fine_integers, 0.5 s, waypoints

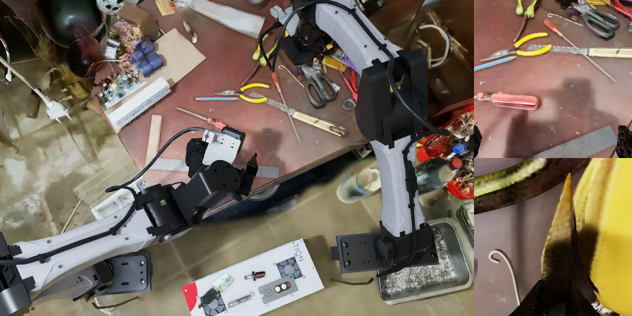R 463 -174 25, 3 1 -100, 48 -88 0, 16. L 222 8 124, 68 -43 -60, -49 -87 7, 93. Camera 8 17 898, 25 -2 -97, -9 -100 0
46261,-17417,2504,-30382,-7824,-535,1633,22224,806,12418,24974,-6143,12254,9306

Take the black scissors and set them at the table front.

43643,-14067,8808,-31116,-4268,-372,0,22209,699,12506,24932,-6198,12254,9400
